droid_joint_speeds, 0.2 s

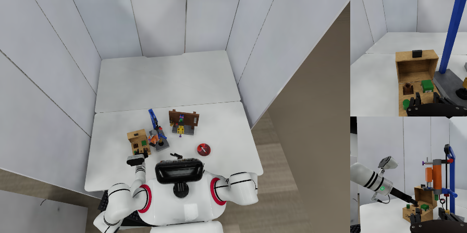R joints 6 108 -162 -58 -155 55 178, 261 38 149, 53 85 0, 85 -53 0, 45. L joints 19 -108 142 105 53 -44 -79, 347 228 104, 84 7 -54, 7 -100 -2, 34. Camera -112 20 1326, 49 -3 -87, -10 -100 -2

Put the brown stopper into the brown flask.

[0.00, 0.00, 0.00, 0.00, 0.00, 0.00, 0.00, 0.28, 0.00, -0.08, 0.10, -0.11, 0.07, 0.08, -0.07, 0.46]
